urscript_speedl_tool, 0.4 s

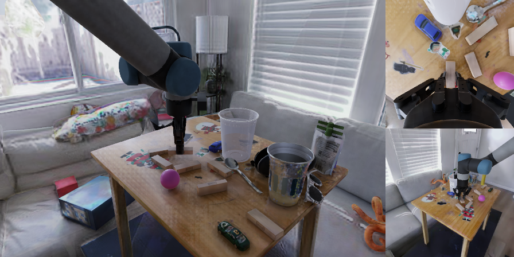R -45 349 687, -1 100 -1, -1 -1 -100, 23. Camera 388, -1 39 92, 100 2 0

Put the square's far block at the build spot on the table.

speedl(in_tool([0.000, 0.000, 0.000, 0.00, 0.00, 0.01]), a=5)
rq_move(255)
